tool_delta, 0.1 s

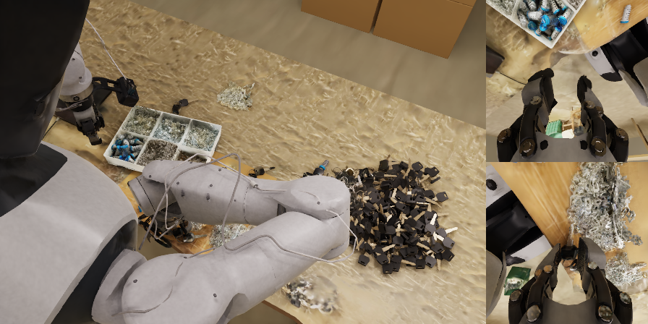R -163 983 488, -3 99 15, 84 -6 54, 23. L -348 836 657, 0 100 0, 37 0 -93, 31. Camera 1005, 0 82 57, 100 0 0

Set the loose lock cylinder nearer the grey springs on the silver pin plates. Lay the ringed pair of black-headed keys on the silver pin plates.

R499498505501500500477 L500498499500500500501
